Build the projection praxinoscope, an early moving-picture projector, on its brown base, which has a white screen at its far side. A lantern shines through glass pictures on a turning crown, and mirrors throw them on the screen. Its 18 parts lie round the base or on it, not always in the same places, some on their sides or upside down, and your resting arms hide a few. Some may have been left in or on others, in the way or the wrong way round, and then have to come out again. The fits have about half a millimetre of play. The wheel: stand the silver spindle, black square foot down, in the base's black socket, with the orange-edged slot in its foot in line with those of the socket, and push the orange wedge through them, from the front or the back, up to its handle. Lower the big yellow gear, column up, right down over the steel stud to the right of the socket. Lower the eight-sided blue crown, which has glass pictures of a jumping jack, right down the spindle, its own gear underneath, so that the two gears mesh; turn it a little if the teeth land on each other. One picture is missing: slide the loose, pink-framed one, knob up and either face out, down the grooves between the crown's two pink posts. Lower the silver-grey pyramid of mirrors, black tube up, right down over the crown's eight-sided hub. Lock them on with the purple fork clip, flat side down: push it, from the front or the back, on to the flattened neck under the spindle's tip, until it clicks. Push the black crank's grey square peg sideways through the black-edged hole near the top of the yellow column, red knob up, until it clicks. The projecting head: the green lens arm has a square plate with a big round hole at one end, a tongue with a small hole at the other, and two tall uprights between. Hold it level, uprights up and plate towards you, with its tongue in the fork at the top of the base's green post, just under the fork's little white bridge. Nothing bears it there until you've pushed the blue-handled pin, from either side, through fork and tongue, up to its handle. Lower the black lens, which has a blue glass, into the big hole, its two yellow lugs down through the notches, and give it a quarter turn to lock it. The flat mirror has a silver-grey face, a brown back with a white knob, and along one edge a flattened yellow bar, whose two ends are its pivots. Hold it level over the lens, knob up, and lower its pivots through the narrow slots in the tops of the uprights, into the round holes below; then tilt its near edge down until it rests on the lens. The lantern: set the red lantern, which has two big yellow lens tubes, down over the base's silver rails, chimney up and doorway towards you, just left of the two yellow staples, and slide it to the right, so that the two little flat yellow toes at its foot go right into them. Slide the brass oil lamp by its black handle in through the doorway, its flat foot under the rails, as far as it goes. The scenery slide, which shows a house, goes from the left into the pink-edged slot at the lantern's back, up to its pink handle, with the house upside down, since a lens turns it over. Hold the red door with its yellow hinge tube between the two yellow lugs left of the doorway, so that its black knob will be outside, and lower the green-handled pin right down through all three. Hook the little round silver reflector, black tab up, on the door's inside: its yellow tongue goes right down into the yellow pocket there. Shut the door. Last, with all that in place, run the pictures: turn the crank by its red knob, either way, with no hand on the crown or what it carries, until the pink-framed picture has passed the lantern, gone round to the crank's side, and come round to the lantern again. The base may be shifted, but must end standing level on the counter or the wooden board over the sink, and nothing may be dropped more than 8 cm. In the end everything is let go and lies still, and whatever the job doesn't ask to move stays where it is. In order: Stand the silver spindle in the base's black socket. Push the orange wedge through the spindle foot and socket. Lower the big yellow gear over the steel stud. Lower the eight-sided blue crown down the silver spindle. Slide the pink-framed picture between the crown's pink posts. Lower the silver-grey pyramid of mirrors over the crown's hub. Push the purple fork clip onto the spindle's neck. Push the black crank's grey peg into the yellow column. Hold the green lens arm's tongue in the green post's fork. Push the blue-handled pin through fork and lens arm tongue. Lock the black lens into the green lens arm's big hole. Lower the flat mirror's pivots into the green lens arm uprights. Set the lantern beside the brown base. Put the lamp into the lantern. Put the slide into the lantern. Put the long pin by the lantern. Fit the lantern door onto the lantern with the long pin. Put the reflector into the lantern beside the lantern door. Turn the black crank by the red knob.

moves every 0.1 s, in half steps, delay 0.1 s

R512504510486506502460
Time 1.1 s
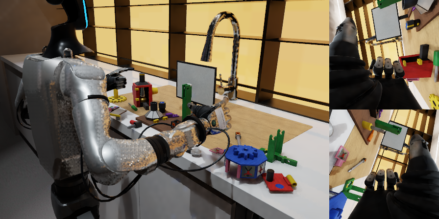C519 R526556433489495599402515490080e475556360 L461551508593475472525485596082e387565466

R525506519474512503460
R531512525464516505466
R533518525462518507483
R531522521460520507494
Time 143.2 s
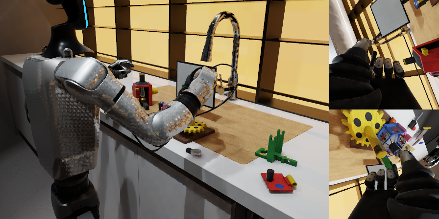C519 R513556463445567550456528414032e494555394 L464544511593486467524458587025e393566470

R511474472541518517500 L543534476541516519500
R511476470541518517500 L539532477541516517500
R513476470539520517500 L537532479541514517500
R515474467539520517500 L533530479543514517500
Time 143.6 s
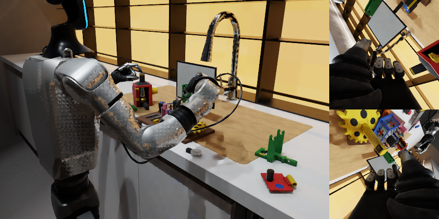C519 R516551458446547570443541429032e489561388 L472549507591505458536441572025e399566474

R515474465537522517500 L531528483543512515500
R517476463535524517500 L527526483542514513500
R517476461535524517500 L525526483542514513500
R519476459535526517500 L523526483542514513500
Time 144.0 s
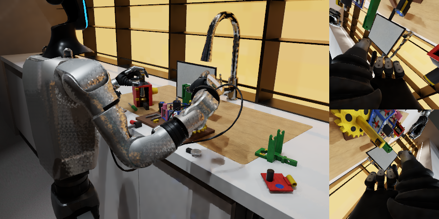C519 R519547452454525585430549448032e483565386 L477553504586524455547428551025e405563478

R521478457533526517500 L524524485542512511500
R522476453531528517500 L524524485542512511500
R522476449531528519500 L522524487544514510500
R522476445529530519500 L520522487544514510500
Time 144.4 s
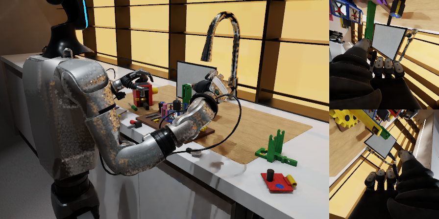C519 R524541443470499596417549475032e476569384 L482558501580543458555420523025e410559482

R524474443529530517500 L518524487542514511500
R526472437527530517500 L518522487540512509500
R526474433525530517500 L518520489542512509500
R514486453516520513500 L512512496528508505500
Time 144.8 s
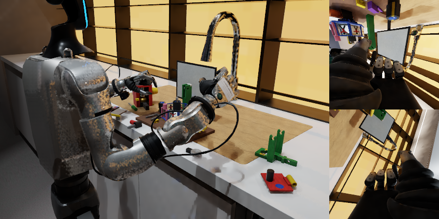C519 R530535432490480597410543500032e471571384 L485562498574558464561421497025e414555485

R514486455514520514500 L510510498530508505500
R516484447515522516500 L514510496534510505500
R511492460510516512500 L516512495542512505500
R503502484502506506500 L516512493544512504500
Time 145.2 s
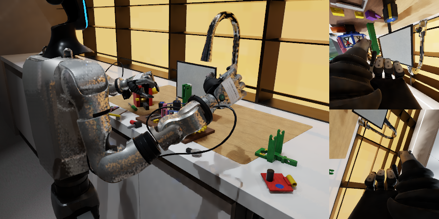C519 R533530423504470595408537515032e470572383 L487565497569567472563426477025e416552487

R500510500 L516514495544512506500
R498512504 L516510493546512506500
R498512504 L518510493546512506500
R498512504 L516510493546512504500
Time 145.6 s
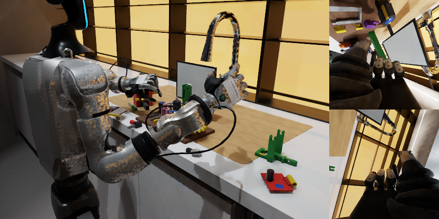C519 R533530423505470595408536516032e469572383 L488568496564576484564437457025e418550488

R498510506 L518508495544514504500
R498508504 L516508495544514506500
R498506502 L518508495544512506500
L516510493546512508500
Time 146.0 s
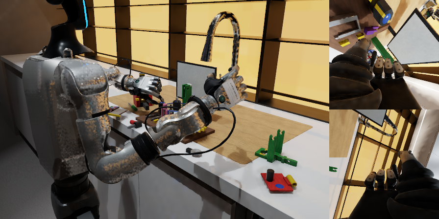C519 R533531423505471596408535515032e469572382 L490572495559581500563454437025e420548488

L518508497546510508500e504470510
L518506497546512508500e506466512
L518510495538510507500
L516512491532508507500
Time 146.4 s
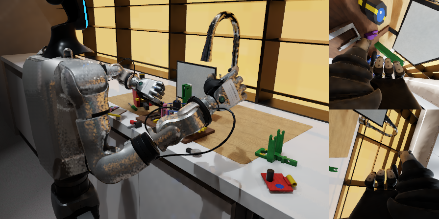C519 R533531423504471596408536515032e469572382 L492575494554582518560478423025e420544490

L514504500530506505500
L516500499530506505500e510474506
L516500499530506505500e514470506
L514502498526506505500
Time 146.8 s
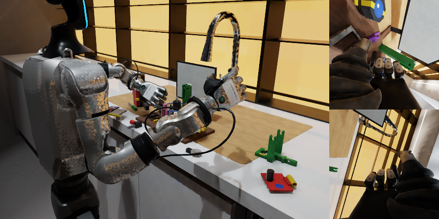C519 R533532423504471596408536515032e469572382 L494577493550581532556497417025e422542490

L510502498516502503500
L510494504508500500500
L510488504
L510484506
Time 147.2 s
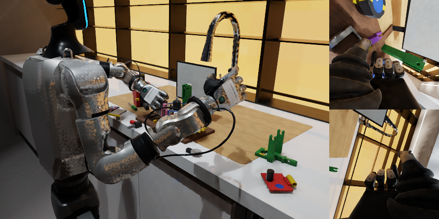C519 R533532423504471596408536515032e469572382 L494580492548580537554507416025e423540490

L510484506
L510484506
L506490504
L504492502
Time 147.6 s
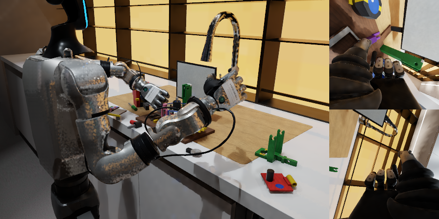C519 R533532423504471596408535515032e469572382 L495579493548579538555507416025e424540490

L504494500
L502496500
hold
hold
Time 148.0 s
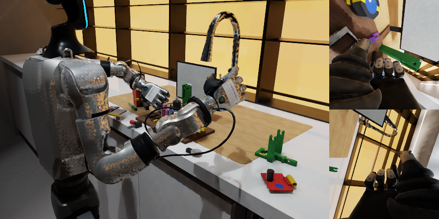C519 R533532423504471596408535515032e469572382 L495578493549579538555506416025e424540490

hold
L508508504500500498500
L514516508
L512516510
L506520514
L508518512
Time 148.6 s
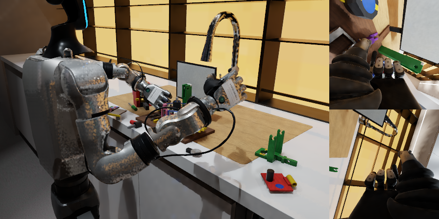C519 R533532423504471596408535515032e469572382 L498580494550578537555505416025e427540489

L506516510e516488497
L504516508e514484500
L504518506
L500522506
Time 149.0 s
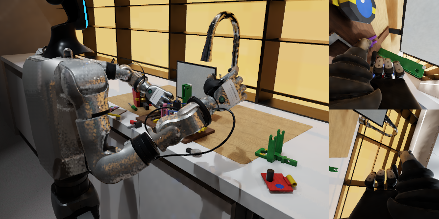C519 R533532423504471596408535515032e469572382 L499581495551577538554506416025e429539489

L502516508
L504512506
L502512506
L500510506
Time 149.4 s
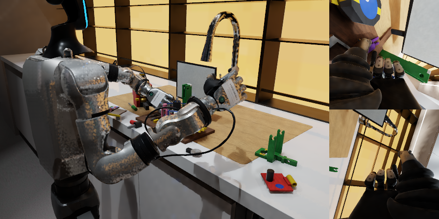C519 R533532423504471596408535515032e469572382 L500583495550578537555505416025e431540488

L498508504e506490500
L498506502e504490500
L496506502500500500474
L496508502500500502474
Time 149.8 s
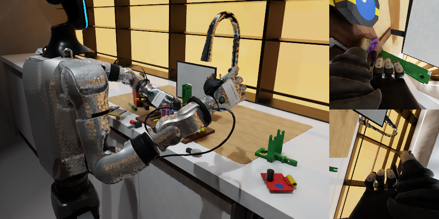C519 R533532423504471596408535515032e469572382 L501584496551577538554505416013e432539488

L496506502500500502490
L496506502500500502490
L496504502502500502490
L496504502
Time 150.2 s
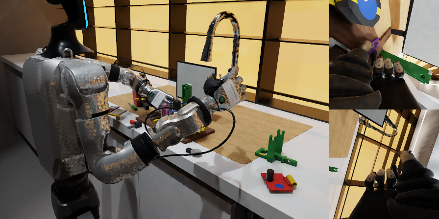C519 R533532423504471596408535515032e469572382 L501584495551577537554505416013e432539488

L498504502
L498504502
L498504502
hold
L498504500
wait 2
L500478500
L500454500500500500490
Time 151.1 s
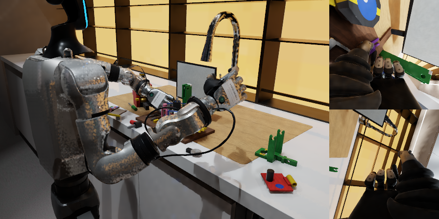C519 R533532423504471596408535515032e469572382 L500584496550577538554506416013e432538488

L494438496498500496490
L490430492498498492490
L477416483498494492490
L471402469496490492490
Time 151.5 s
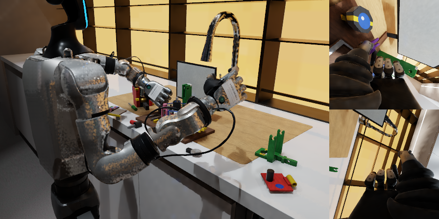C519 R533532423504471596408535515032e469572382 L497576498547578542557509419013e427533490

L478414453496492494490
L490432440494496494490
L496442440496496492490
L494442448496492492490
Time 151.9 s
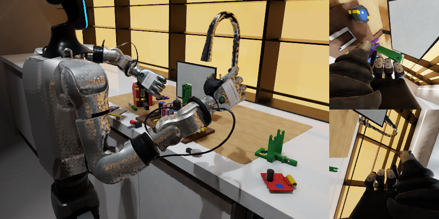C519 R533532423504471596408535515032e469572382 L491565492544578544563508423013e418527492

L500446444498492492490
L504452440498492492490
L506454440498492492490
L508452442496490490490
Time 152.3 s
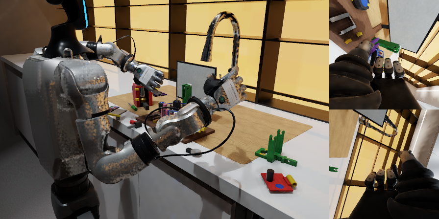C519 R533532423504471596408535515032e469572382 L490559484541578547568509427013e415525493

L512458442496490490490
L516466441496490492490
L520470441496488492490
L520470443496486492490
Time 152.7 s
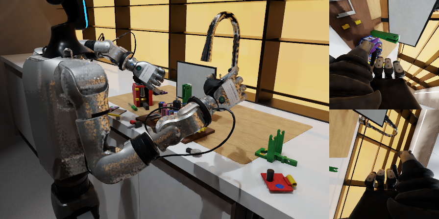C519 R533532423504471596408535515032e469572382 L490556474538578550572508431013e418525492

L522484451496486492490
L523498463496488492490
L521504473498490492490
L517506481498492492490
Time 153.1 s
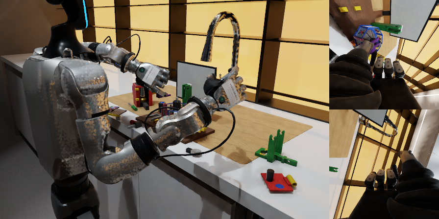C519 R533532423504471596408535515033e469572382 L493556466535579551577507436013e424527491

L516498487500494492490
L514498492498496492490
L514498494498496492490
L514500494498496492490
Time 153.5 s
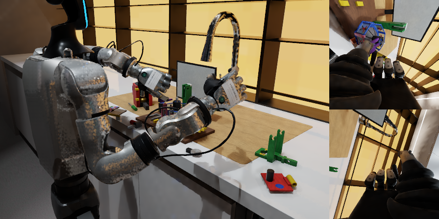C519 R533532423504471596408535515033e469572382 L494559463533578552579507439013e427529491

L514500494500498492490
L514500494500498492490
L514498494498498492490
L512492496498498494490
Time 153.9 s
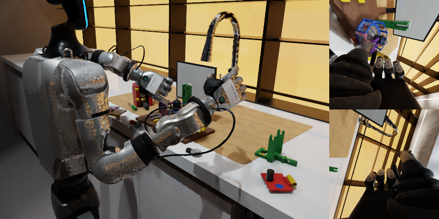C519 R533532423504471596408535515033e469572382 L495561462534578553579507440013e429531490

L508492500
L506492500
L504492498
L504492498
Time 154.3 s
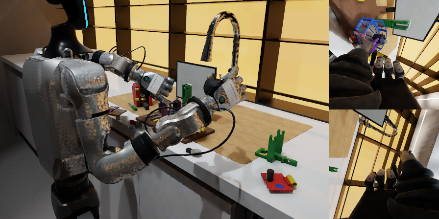C519 R533532423504471596408535515033e469572382 L496561462534578553580506440013e429531490

L504492498
L504492498
L504494498
L504494500
L502496500
hold
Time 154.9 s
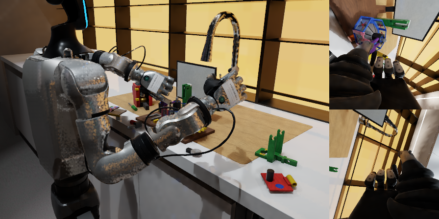C519 R533532423504471596408535515033e469572382 L497560462534578552580505440013e429531490

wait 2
L504498504498506496490
L508496508496514494490
L506498508498512496490
L502502504500506500490
hold
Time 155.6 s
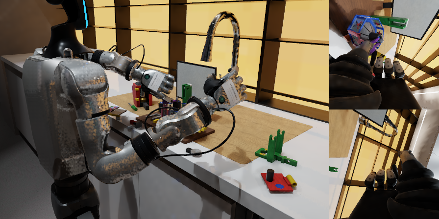C519 R533532423504471596408535515033e469572382 L498560463539578549577501436013e428531490

hold
L498504498
L496506498500502504490
L498504498
L498504498
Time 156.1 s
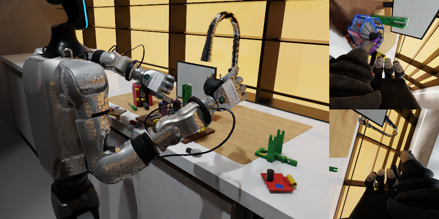C519 R533532423504471596408535515033e469572382 L498560463540578549576502436013e428531490

hold
hold
hold
hold
L502500500
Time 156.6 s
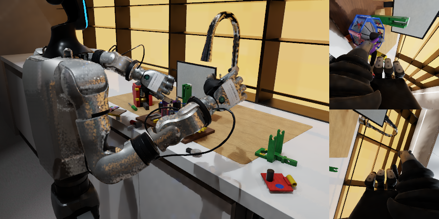C519 R533532423504471596408535515033e469572382 L498560463539578549576502435013e428531490

L502500502
L502500502
L502502502
L502500502
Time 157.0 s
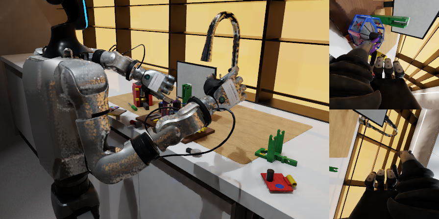C519 R533532423504471596408535515033e469572382 L498560463539578549576502435013e428530490

L504500502
L504500502
L504500504
L502500504
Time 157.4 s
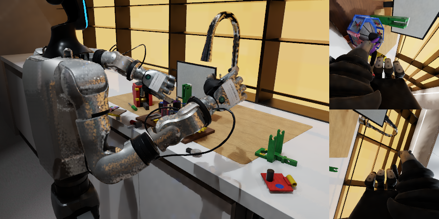C519 R533532423504471596408535515033e469572382 L498560464539578549576502435013e428530490

L504500502
L504500504
L506500506
L508500508
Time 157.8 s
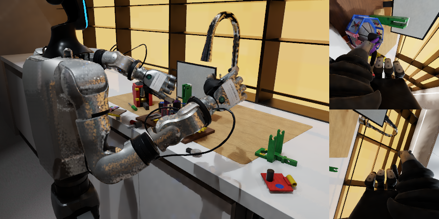C519 R533532423504471596408535515033e469572382 L499560464539578549576502435013e429530490

L510500510
L512500512
L512500512
L512502512
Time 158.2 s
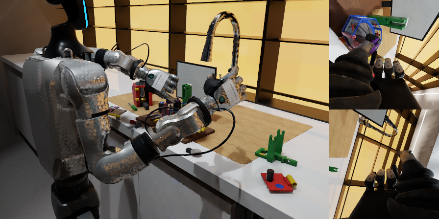C519 R533532423504471596408535515033e469572382 L501560465539578548576502435013e429530490

L512502514
L510502512
L508502512
L508502512
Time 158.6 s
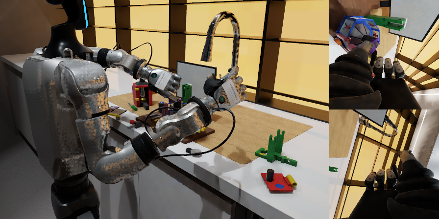C519 R533532423504471596408535515033e469572382 L503560467539579548576502435013e430530490

L500500500500500500490
L500500500500500500490
L498498500
hold
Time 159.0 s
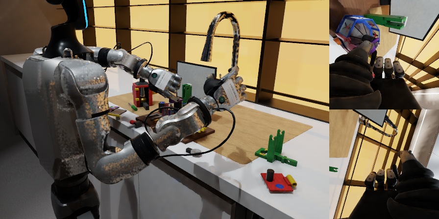C519 R533532423504471596408535515033e469572382 L503560466540579547575502434013e431529489

hold
L500500504500498500517
L500498504500498500517
L500498504500498500510
hold
